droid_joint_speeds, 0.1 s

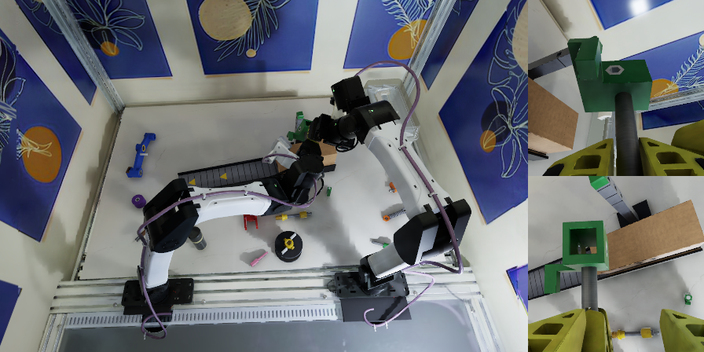R joints 17 83 89 -61 -7 31, 343 -180 269, 49 26 -83, -11 -93 -36, 47. L joints -66 115 83 14 -50 -83, 338 -144 242, 95 -26 -19, 8 -37 92, 13. Camera -196 -23 941, 53 1 -85, -3 -100 -3

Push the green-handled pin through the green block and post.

[-0.15, 0.00, 0.24, -0.37, -0.01, 0.00, 0.49, 0.25, 0.05, 0.08, 0.06, 0.08, 0.11, 1.00]
